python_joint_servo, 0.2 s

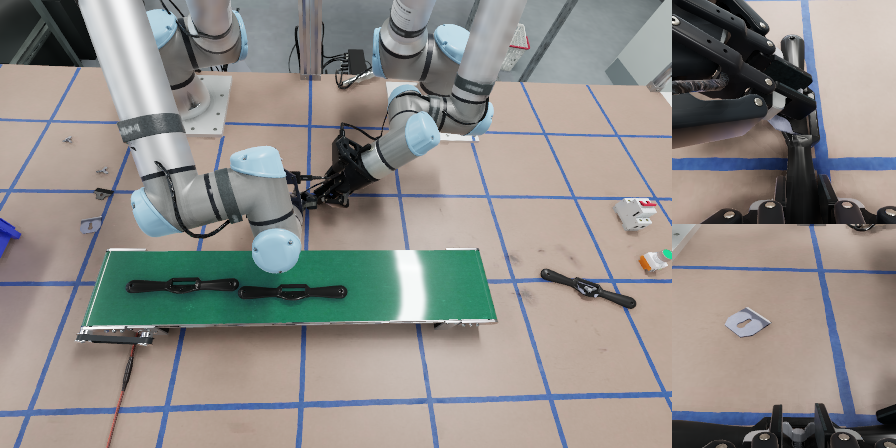R joints 109 -54 92 -78 -76 -170, 333 -47 36, -79 0 -61, -1 100 2, 24. L joints -95 -108 -145 -10 48 82, 330 26 19, -1 -67 -74, -100 1 0, 24. Camera 808 13 706, -50 7 -86, 3 100 6
right.servo_j([1.899, -0.936, 1.612, -1.356, -1.326, -2.960])
right.gripper.move(0.024)
left.servo_j([-1.660, -1.880, -2.533, -0.181, 0.833, 1.431])
left.gripper.move(0.024)

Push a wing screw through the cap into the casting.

right.servo_j([1.898, -0.926, 1.604, -1.358, -1.327, -2.961])
right.gripper.move(0.000)
left.gripper.move(0.000)
